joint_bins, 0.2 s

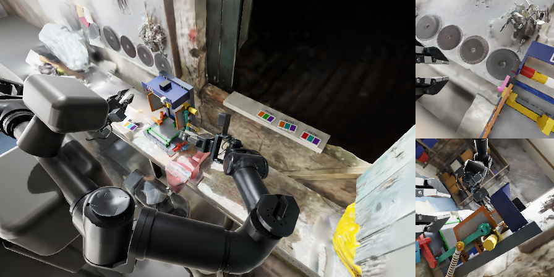R joints 113 -125 -92 -102 -91 18 46, 384 -26 163, -16 98 -12, 80 5 -60, 28. L joints 31 75 -13 -148 17 47 65, 387 332 172, 97 21 8, 17 -44 -88, 22. Camera 12 -461 824, 48 41 -77, 65 -76 0

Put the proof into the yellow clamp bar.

128 128 128 128 128 128 128 69 125 141 138 129 169 125 113 54
